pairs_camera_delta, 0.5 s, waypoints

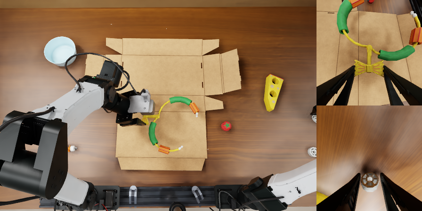R 580 47 796, 0 30 95, 43 86 -27, 44. L -52 33 750, 60 33 73, -7 93 -37, 61. Camera 788, 0 -30 -95

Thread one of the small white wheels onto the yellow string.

R: position x=-34 y=-8 z=-43 rotation rx=+0.0 ry=-0.7 rz=-4.4 grip=-19 | L: position x=+0 y=+0 z=+0 rotation rx=+0.1 ry=-0.1 rz=+0.0 grip=-11
